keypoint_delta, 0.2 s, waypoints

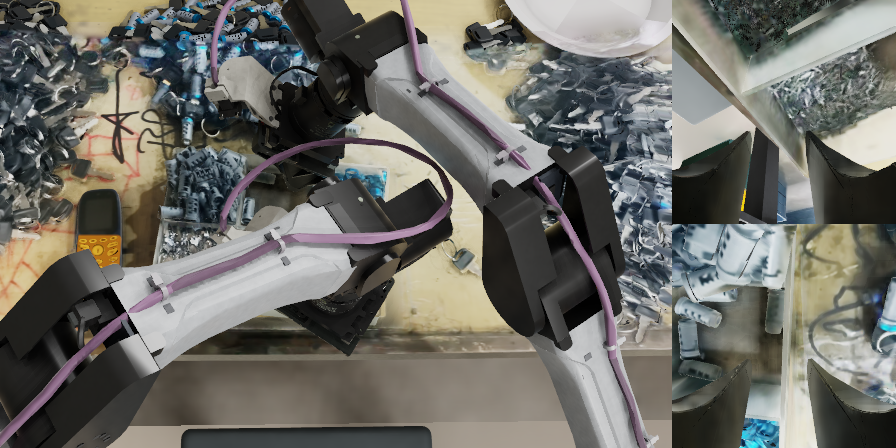R -15 830 406, -54 84 -8, 4 12 99, 40. L 50 830 218, -10 99 6, 53 0 85, 41. Camera 862, 4 93 37, 100 -4 0

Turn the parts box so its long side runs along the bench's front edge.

R501495500497499505496498496 L499500498501498508496499501
